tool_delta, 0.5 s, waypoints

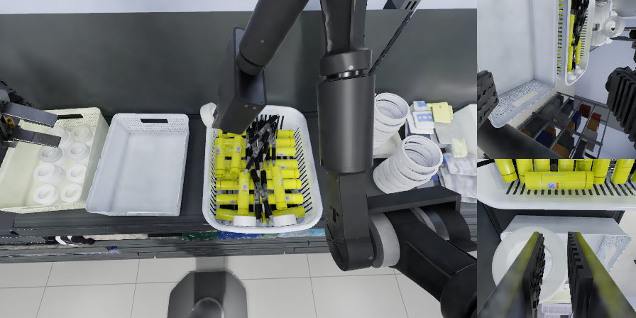R -31 352 261, -35 94 0, 3 1 -100, 15. L -342 350 230, 86 51 3, 51 -86 2, 72. Camera 554, 1 89 45, 100 -2 0

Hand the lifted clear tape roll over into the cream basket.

R396531539499442501485 L504549592441498500499
